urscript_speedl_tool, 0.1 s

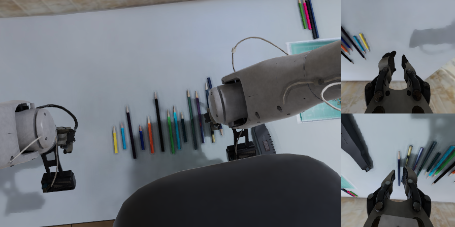R 130 972 139, 0 100 0, -98 0 -22, 20. L -270 926 75, 0 100 0, -99 0 -12, 14. Camera 1008, 0 99 15, 100 0 0

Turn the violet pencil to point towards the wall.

speedl(in_tool([0.005, -0.002, 0.051, 0.00, 0.00, 0.00]), a=5) # right
rq_move(215) # right
speedl(in_tool([0.000, 0.000, 0.000, 0.00, 0.00, 0.00]), a=5) # left
rq_move(229) # left
